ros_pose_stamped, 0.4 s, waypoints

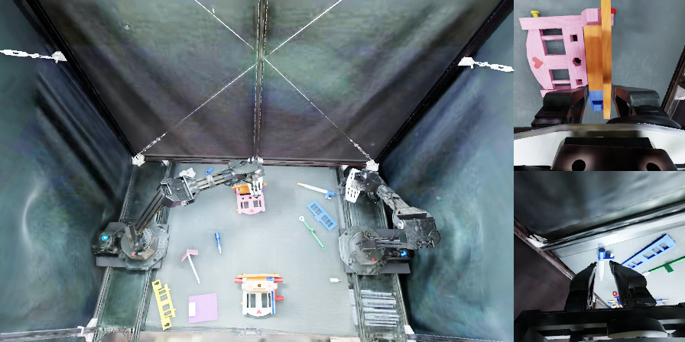R 257 -390 72, 15 20 -97, -95 30 -9, 23. L 266 -4 70, 8 1 -100, 99 10 8, 28. Camera -262 9 1215, 47 -1 -88, 2 -100 2
right_pose: {position: {x: 0.2575, y: -0.3898, z: 0.0718}, orientation: {x: -0.590, y: 0.797, z: 0.036, w: 0.124}}
right_gripper: {position: 0.0225}
left_pose: {position: {x: 0.2659, y: -0.0043, z: 0.0701}, orientation: {x: 0.670, y: 0.741, z: 0.031, w: 0.027}}
left_gripper: {position: 0.0275}

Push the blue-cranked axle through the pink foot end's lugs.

right_pose: {position: {x: 0.2600, y: -0.3872, z: 0.0550}, orientation: {x: -0.590, y: 0.796, z: 0.038, w: 0.125}}
right_gripper: {position: 0.0240}
left_pose: {position: {x: 0.2658, y: -0.0042, z: 0.0699}, orientation: {x: 0.670, y: 0.741, z: 0.031, w: 0.026}}
left_gripper: {position: 0.0000}
